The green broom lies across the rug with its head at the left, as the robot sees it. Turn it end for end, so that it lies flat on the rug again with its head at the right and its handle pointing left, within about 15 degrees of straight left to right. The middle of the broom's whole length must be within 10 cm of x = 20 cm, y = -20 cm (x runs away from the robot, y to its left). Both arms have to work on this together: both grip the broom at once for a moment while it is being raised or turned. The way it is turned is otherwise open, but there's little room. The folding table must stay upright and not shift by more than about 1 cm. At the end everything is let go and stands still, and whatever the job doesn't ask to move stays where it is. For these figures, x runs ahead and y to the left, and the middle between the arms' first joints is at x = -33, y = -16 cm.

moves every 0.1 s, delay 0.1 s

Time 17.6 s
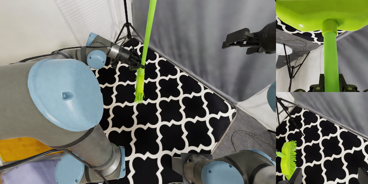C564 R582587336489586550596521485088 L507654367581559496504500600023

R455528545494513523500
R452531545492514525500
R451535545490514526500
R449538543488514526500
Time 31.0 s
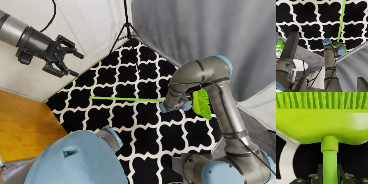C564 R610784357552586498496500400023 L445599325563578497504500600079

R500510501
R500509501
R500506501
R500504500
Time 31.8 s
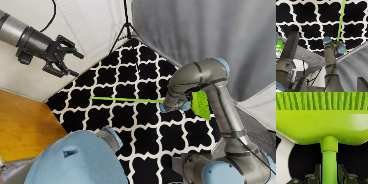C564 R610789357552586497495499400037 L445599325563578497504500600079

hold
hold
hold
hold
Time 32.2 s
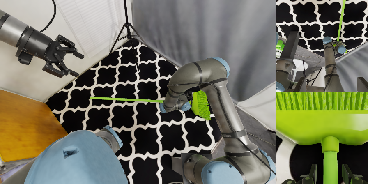C564 R610789357552585497495500400044 L445599325563578497504500600079

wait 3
R498494501500500500526
R497488501500500500526
R497487501500500500525
R497488500500500500530
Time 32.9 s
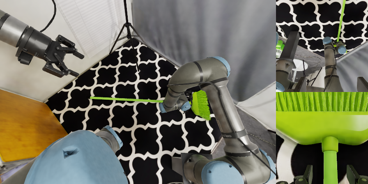C564 R609786357552585497495500400064 L445599325563578497504500600079

R496487500500500500518
R495484501500500500517
R497489501
R498495501
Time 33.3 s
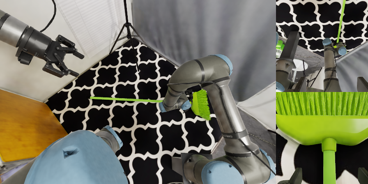C564 R608782357552585497495500400088 L445599325563578497504500600079

hold
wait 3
R498492502
R492473507
R484448511
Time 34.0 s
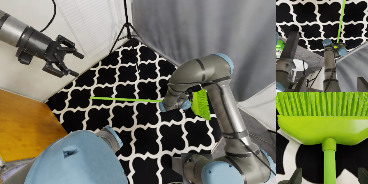C564 R607779358552585497495500400088 L445599325563578497504500600079

R477426512
R474415507
R475412500
R479420494
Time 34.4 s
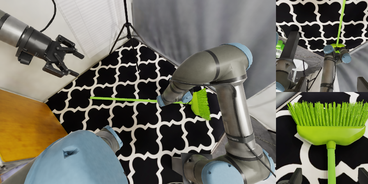C564 R598749361552585497495499400088 L445599325563578497504500600079

R485435491
R491459492
R497482496
R500496499
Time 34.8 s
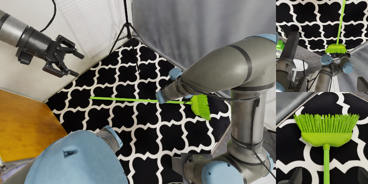C564 R594731358552585497495500400088 L445599325563578497504500600079

R500501500
hold
hold
hold
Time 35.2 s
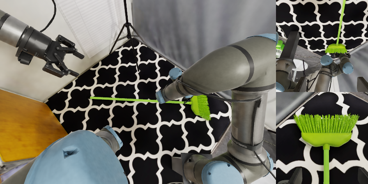C564 R594731358552585497495500400088 L445599325563578497504500600079

hold
hold
hold
hold
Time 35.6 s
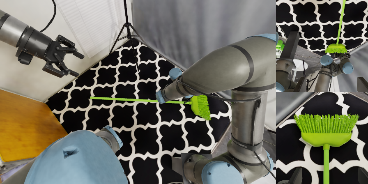C564 R594731358552585497495500400088 L445599325563578497504500600079

hold
hold
hold
hold
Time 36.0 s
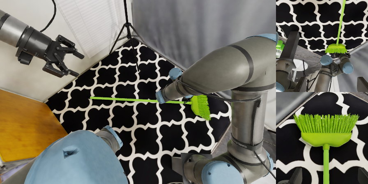C564 R594731358552585497495500400088 L445599325563578497504500600079

done
